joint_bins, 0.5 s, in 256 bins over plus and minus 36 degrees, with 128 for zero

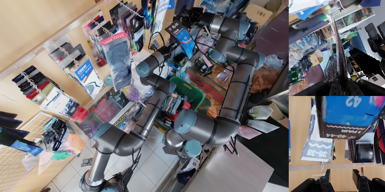R joints 38 -85 75 -123 -15 -45, 643 -491 690, 87 47 -18, -47 88 3, 52. L joints 33 -43 40 -173 -108 -244, 570 -474 568, 25 -96 -7, -38 -16 91, 8. Camera 139 -9 1252, 31 -16 -94, -47 -88 0

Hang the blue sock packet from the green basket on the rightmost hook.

128 128 128 130 128 127 152 128 129 128 126 128 126 0
